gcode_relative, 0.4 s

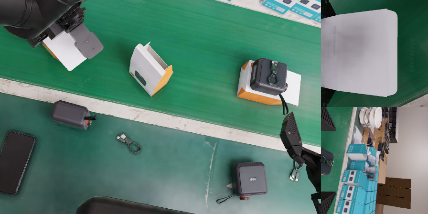R 376 -354 255, 94 23 -26, 25 -97 3, 108. L 498 280 59, 23 30 -93, -80 60 0, 98. Camera 159 35 845, 23 -10 -97, 19 -97 15

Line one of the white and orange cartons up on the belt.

T2 G91 G1 X-13.1 Y-2.5 Z-1.7 A-0.1 B0.1 C16.1 S93.7
